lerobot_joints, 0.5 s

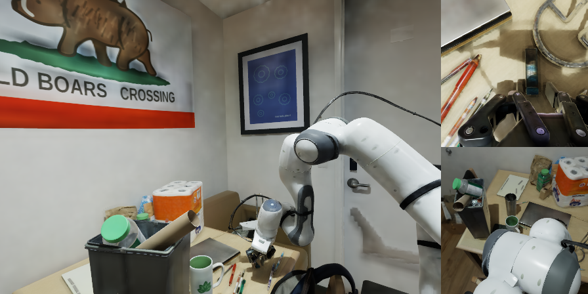R joints 4 43 -25 -121 -67 188 -90, 582 -154 19, 33 -24 -91, -59 -81 0, 40. Camera 121 691 602, 61 -79 -5, -79 -61 -3
{"j1.pos": 3.9, "j2.pos": 42.6, "j3.pos": -25.2, "j4.pos": -120.6, "j5.pos": -66.8, "j6.pos": 187.8, "j7.pos": -89.7, "grip.pos": 46}

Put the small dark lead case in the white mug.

{"j1.pos": 0.2, "j2.pos": 40.6, "j3.pos": -21.2, "j4.pos": -120.9, "j5.pos": -66.8, "j6.pos": 185.3, "j7.pos": -92.0, "grip.pos": 0}
